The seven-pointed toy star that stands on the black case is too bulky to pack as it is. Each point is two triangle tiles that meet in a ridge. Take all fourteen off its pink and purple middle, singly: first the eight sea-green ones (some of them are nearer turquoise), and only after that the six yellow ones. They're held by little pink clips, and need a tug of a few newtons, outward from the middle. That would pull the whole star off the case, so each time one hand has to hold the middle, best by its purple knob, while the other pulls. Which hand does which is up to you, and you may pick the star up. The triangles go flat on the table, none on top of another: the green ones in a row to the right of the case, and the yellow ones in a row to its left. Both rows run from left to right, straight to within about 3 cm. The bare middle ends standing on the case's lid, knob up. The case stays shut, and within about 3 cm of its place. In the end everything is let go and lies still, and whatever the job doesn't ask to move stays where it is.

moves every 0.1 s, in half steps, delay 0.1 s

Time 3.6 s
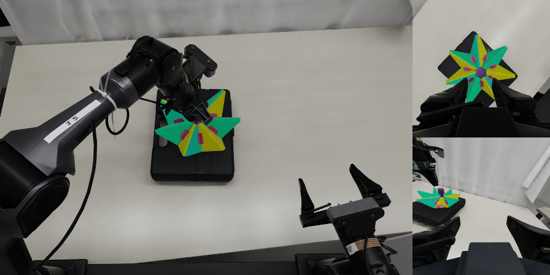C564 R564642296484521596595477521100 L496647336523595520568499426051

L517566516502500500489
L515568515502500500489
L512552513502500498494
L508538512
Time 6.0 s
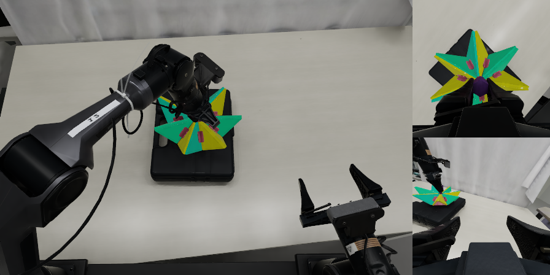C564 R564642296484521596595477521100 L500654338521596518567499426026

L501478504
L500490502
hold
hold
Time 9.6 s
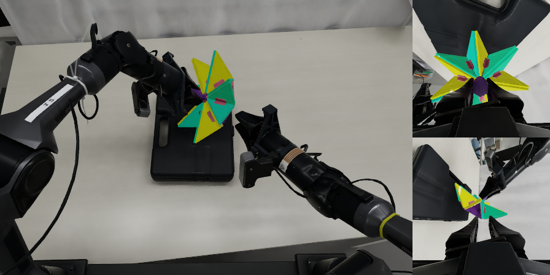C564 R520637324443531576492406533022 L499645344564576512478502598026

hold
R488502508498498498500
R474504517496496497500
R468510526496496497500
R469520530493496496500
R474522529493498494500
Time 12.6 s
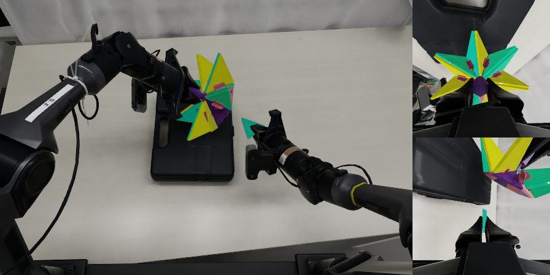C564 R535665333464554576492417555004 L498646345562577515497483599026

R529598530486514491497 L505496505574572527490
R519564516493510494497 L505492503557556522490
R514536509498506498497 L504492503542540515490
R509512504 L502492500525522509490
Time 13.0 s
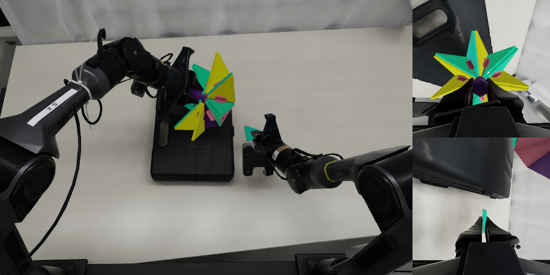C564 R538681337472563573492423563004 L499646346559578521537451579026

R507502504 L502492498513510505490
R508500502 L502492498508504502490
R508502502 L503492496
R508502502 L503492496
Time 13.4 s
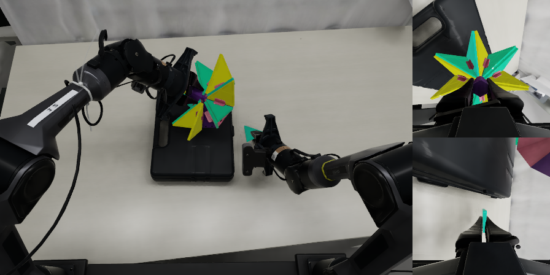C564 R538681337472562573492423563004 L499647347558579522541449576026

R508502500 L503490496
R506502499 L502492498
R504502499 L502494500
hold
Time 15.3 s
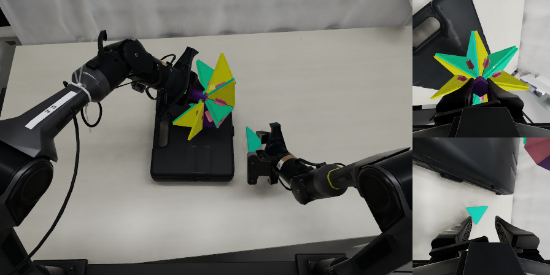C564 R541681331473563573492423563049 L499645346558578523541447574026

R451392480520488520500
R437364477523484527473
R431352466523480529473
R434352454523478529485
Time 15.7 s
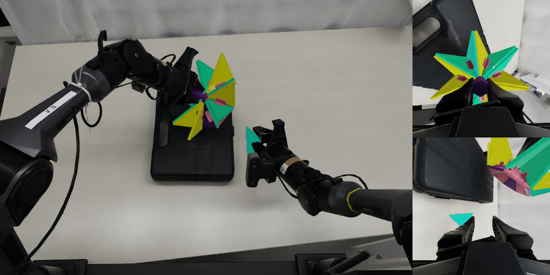C564 R533659327460546579500414550024 L499645346558578523541447574026

R441356447521480529500
R446388466514482521500
R445416489507486516500
R455456509500490508500
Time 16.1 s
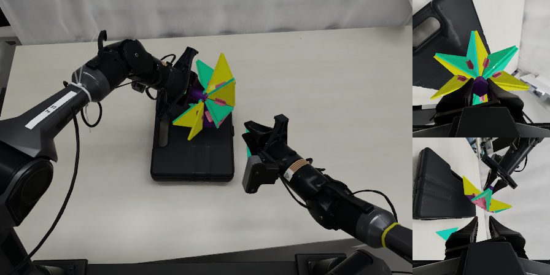C564 R523640321447533578506410542023 L499645346558578523541447574026

R464480517497494504500
R477494514
R486500507
R493498503
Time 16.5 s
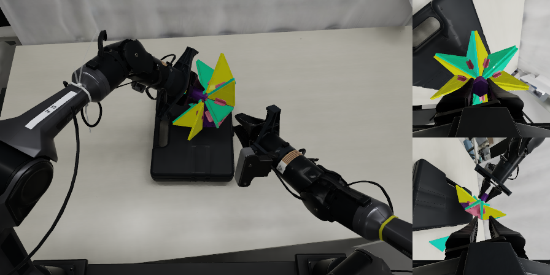C564 R520638323445532577507410543023 L499645346558578523541447574026

R493496503
R495496503
R495496503
R495496503
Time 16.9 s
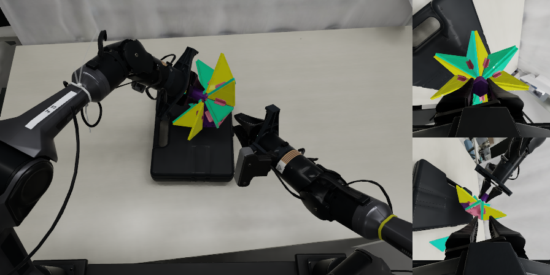C564 R519638323445532577507410543023 L499645346558578523541447574026

hold
hold
hold
hold
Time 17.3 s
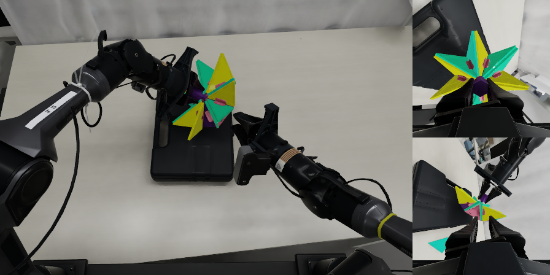C564 R519637323445533577507410543023 L499645346558578523541447574026

R492508511498500498500
R483514523
R477518534497500495500
R474516538497500495500
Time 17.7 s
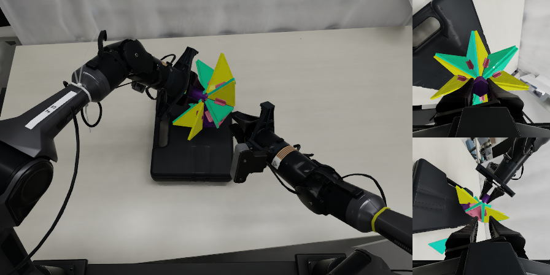C564 R517640325445535576505411545023 L499645346558578523541447574026

R474512538496500497500
R475512532
R483510523
R489508516
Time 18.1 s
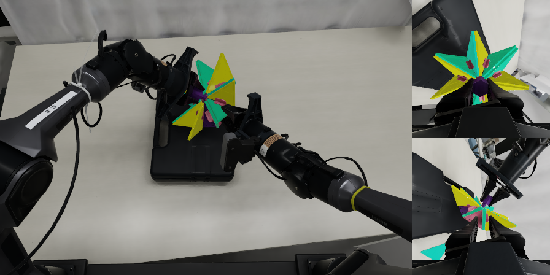C564 R513643331445538575503412547023 L499645346558578523541447574026

R494500509500500500477
R497496505502500500477
R499494504502500502491
hold
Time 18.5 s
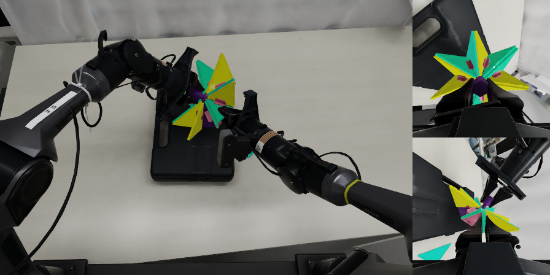C564 R512643333445539574503412548004 L499646346558578523542447574026

hold
hold
R506494489
R511488478504500501497
R533476450507500504497
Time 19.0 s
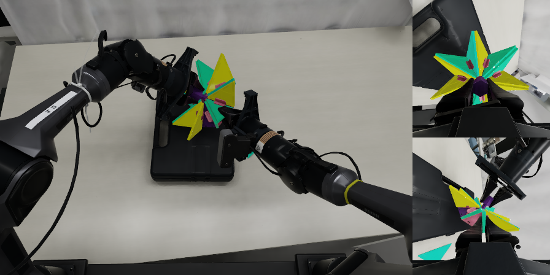C564 R512643332445539574503412548004 L499645346558578523542447574026

R552464425511500506497
R571466410513504509497 L493502507
R584472409514506509497 L491502506
R584500450510512500497 L498502502
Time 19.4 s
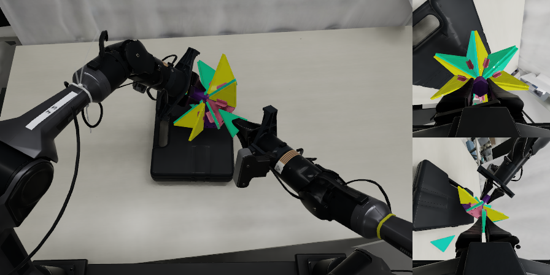C564 R520638321444533576506410543004 L500645346558578523542447574026

R577524491506516491497
R571558543496518479497 L501502496496498499490
R568580577490518471497 L501502496495496497490
R575602591482516470497 L499502496480482486490
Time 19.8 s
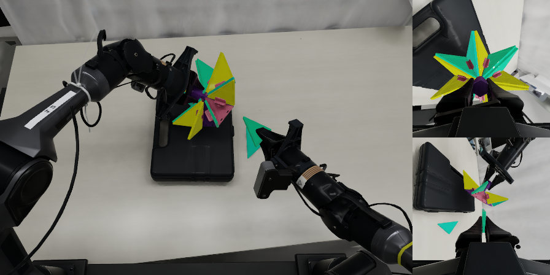C564 R533643320454535581504409542004 L499645346558578523541447575026

R581616594477516471497 L497502493468470475490
R584614578478514477497 L498504491463466472490
R585616564479512481497 L498504491464468474490
R571606543484508487497 L502500492477480483490
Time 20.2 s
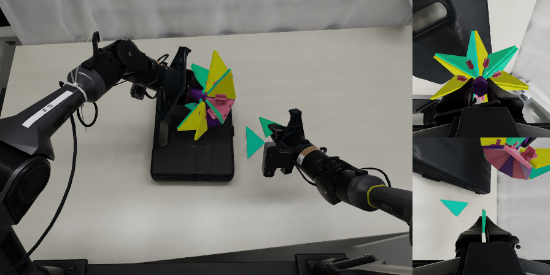C564 R547665334469555578495417556004 L499645346563574521524455586026

R553594529487504491497 L501498494487490491490
R529562516495500495497 L501500494495496497490
R516536511 L501500494
R507512507 L501500494
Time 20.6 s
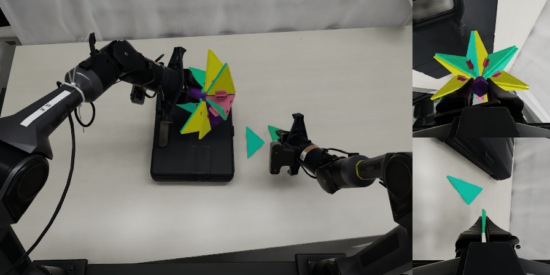C564 R555680337473563573494423564004 L499645346565573521516460590026

R503500507 L499500494
R503496505 L499500494
R503496505 L501500496
R503496505
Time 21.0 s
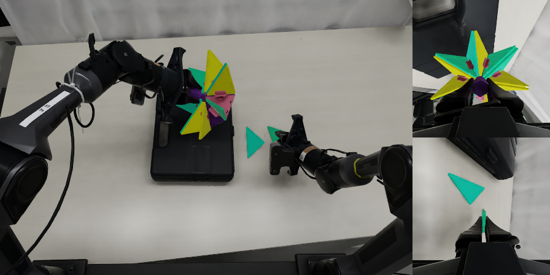C564 R555682338473563573493423563004 L499645346565573521515460590026

R504494503
R504496503
R504496503
R502496502
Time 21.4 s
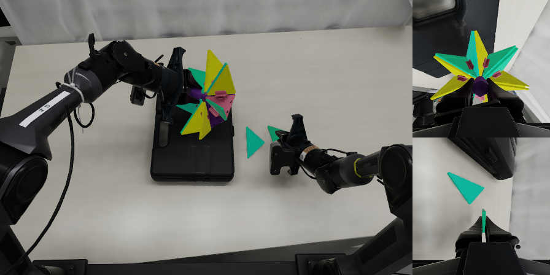C564 R555681338473562573492422563004 L499645346565573521515460591026

hold
hold
R502498498500500500540
R503498496500500500540
R508500479500500500536
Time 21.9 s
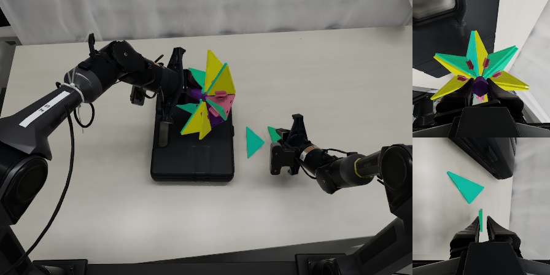C564 R556681338473562574493422563034 L499645346565573521515460591026

R512500462500500500516
R506488452501504504500
R496476450502506509500
R467444471505514526500
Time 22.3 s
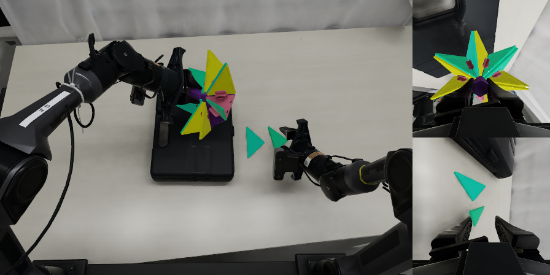C564 R557680334474561575494422562049 L499645346565573521515461591026

R445418489506522540500
R418394490504526560500
R406384481502528572500
R399382463493524584472
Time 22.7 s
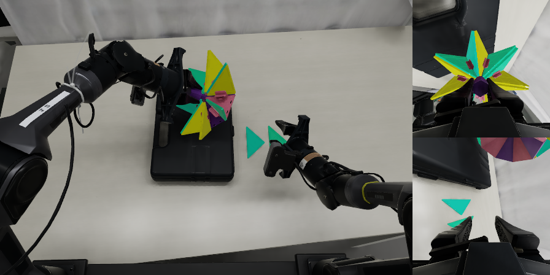C564 R547664332469549581517419556049 L499645346565573521515461591026

R400382451488518591472
R405390438478512596484
R408398430473506594500
R418430451468504577500
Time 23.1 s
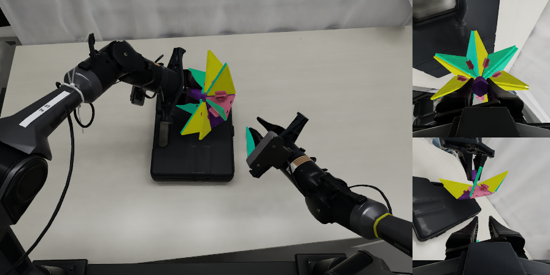C564 R529644325456534583558440555022 L499645346565573521515461591026

R426456475468502559500
R445486499475502534500
R461504510480502516500
R478514508487502505500
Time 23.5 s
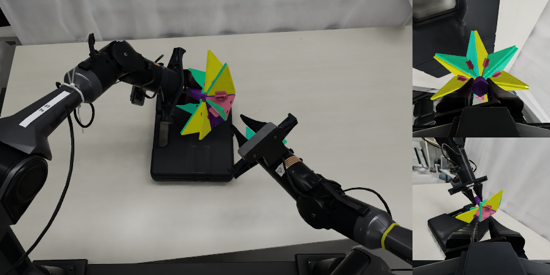C564 R517635322448529580574469560022 L499645346565573521515461591026

R487514502491500502500
R494512499494500501500
R495510497
R495508497
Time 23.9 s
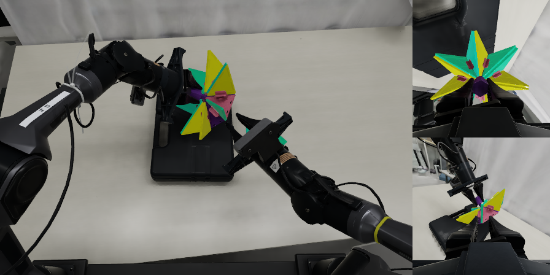C564 R517636322448531580575471560022 L499645346565573521515461591026

R495508497
R496508497
R498506498
hold
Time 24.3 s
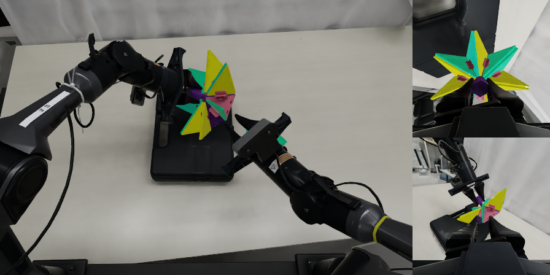C564 R516637322448532579574471560022 L499645346565573521515461591026

hold
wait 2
R495506513498500498500
R489510526496502497500
R482516537495502497500
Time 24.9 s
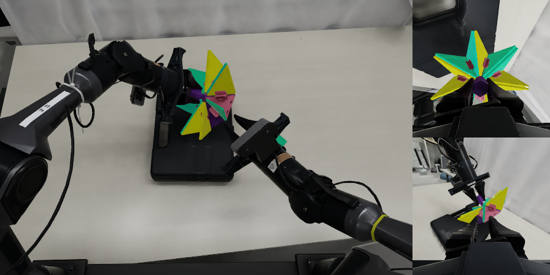C564 R515638323448533579574472561022 L499645346565573521515461591026

R479516541497502495500
R480516537497502495500
R481514533
R489510526501502496500
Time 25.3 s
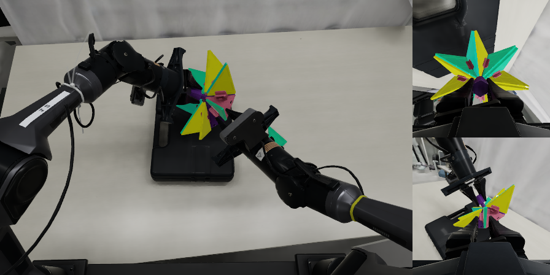C564 R511641329450537578575473561022 L499645346565573521515461591026

R494506521
R499498514502500498478
R502494509502500498478
R503494505502500498491
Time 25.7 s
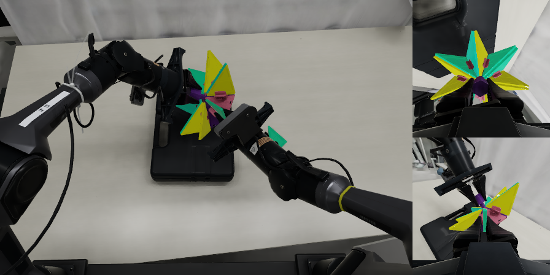C564 R510643331451538578575473560006 L498645345565573520515461591026

R500496502
R500496502
R500496502
R506490491504498499497
R510484480
R532470451509498504497
R553456429513498509497 L497500504
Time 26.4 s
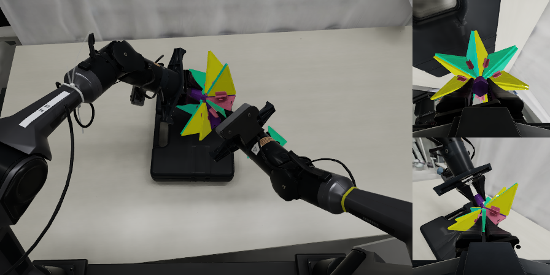C564 R512642330451538578575473561004 L499645345566573519516461591026

R574456415518500512497 L494502507
R589462414520502512497 L492504509
R587484452524504491497 L495504503
R581500492528506473497 L498504500
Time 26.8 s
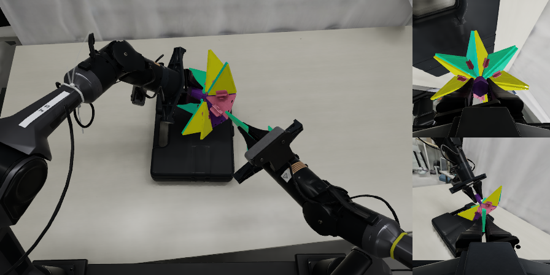C564 R525635316449528582576470558004 L499645346566572521514461591026

R579530551528504440497 L500504498504506501490
R582552588529502416497 L500504498506508501490
R590578600522494404497 L502504498521526506490
R596592599514486403497 L504504501536540512490
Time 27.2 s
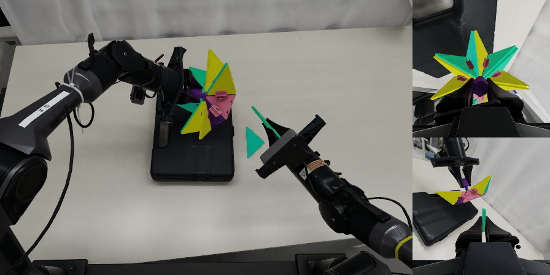C564 R538641326461533586562440551004 L499645346566572521518458589026

R606602579503480413497 L505502503558562518490
R612608564498474422497 L507502504575578521490
R610612539491472435497 L509500506585588523490
R606614522489470445497 L509498506589592524490
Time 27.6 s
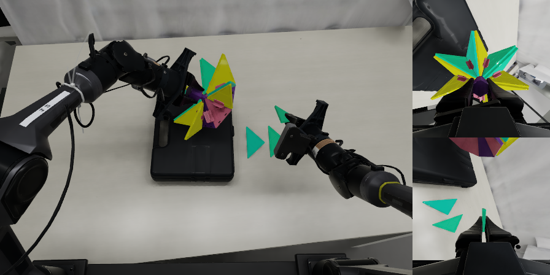C564 R557660339473550582521420556004 L499645346566572521550437560026

R583604505490474461497 L507502504575578521490
R562594496493478474497 L508502502563564519490
R531564496497486487497 L508500502540540512490
R513538498501492494497 L506500499524524505490
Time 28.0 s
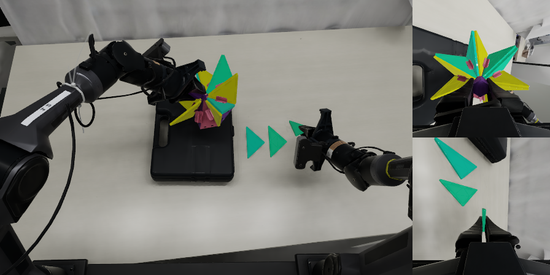C564 R571678340474562574496423563004 L500645347567571522572431505026

R502514500 L504502499510512502490
L504502499504506499490
L505502497
R504498501 L505502497
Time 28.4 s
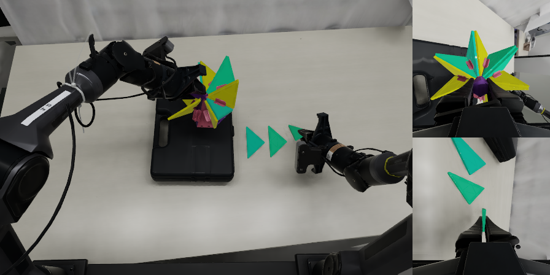C564 R571681339473563573491423563004 L500645347567571522573432494026

L505502497
L503502496
hold
R499502496
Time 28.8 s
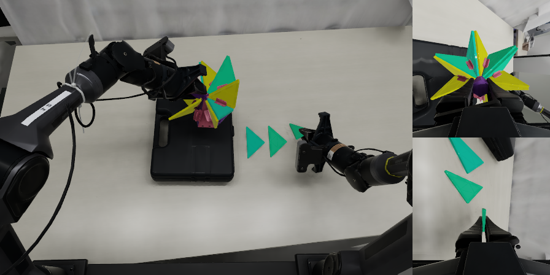C564 R572681340473561574493422562004 L501645347568570522573432494026

R499502496
R499502496
hold
hold
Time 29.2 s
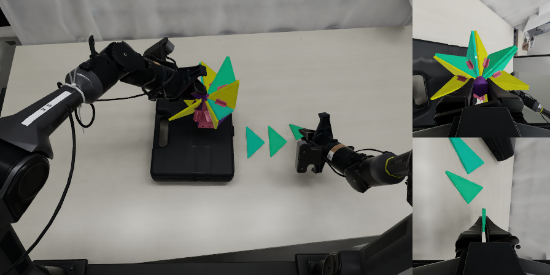C564 R572681340473562574493422562004 L501645347568570522573432494026

hold
hold
R500500498500500500540
R501500496500500500540
R506500481500500500536
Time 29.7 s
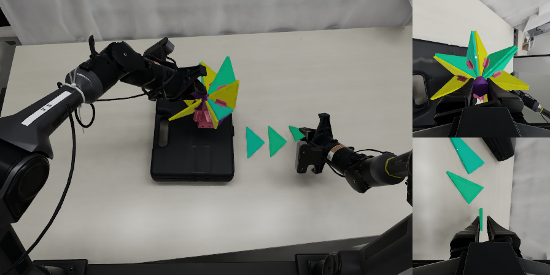C564 R572681339473562574493422562024 L501645347568570522573432494026

R513500468500500500516
R506488460502498498500
R497476463507496497500
R466450485513494497500
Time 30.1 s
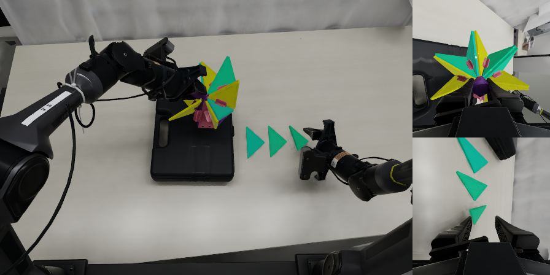C564 R574681334474562574495423563049 L501645347568570522573432494026

R440430506517494497500
R407406516520494502500
R391396513521498508500
R383392494518498520473
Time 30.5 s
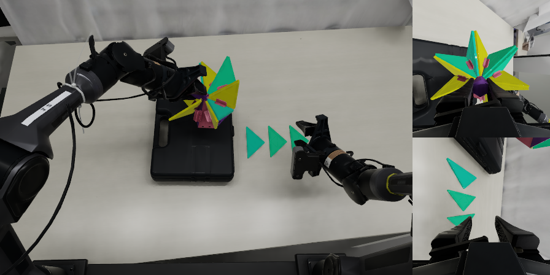C564 R563669335471554579491416554049 L501645347568570522573432494026

R381392482517498528473
R381396462511494535484
R382400447508492538500
R391408435501490543500
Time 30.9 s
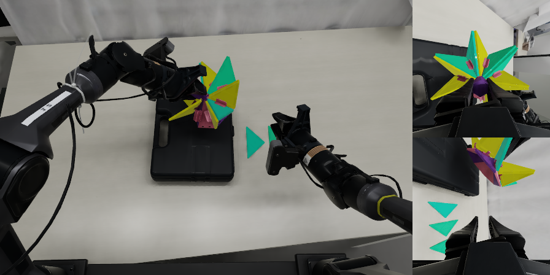C564 R540648331460538583503410543022 L501645347568570522573432494026

R398416428497488544500
R410444451488488536500
R417468475484490527500
R440486502487494516500
